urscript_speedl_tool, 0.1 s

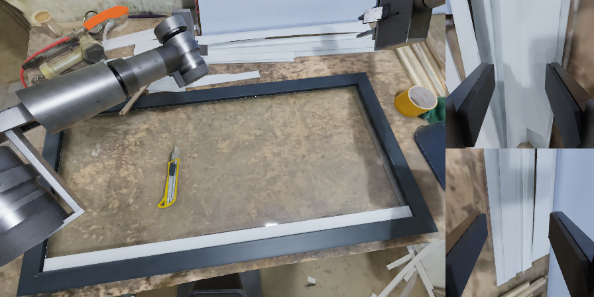R 385 386 489, -5 82 57, -7 -57 82, 36. L -96 489 489, -3 79 61, 4 61 -79, 29. Camera 525, 1 94 33, 100 -1 0

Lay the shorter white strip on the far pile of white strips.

speedl(in_tool([0.000, 0.000, 0.000, 0.00, 0.00, 0.00]), a=5) # right
rq_move(142) # right
speedl(in_tool([-0.010, -0.011, 0.000, -0.02, -0.02, -0.02]), a=5) # left
rq_move(139) # left
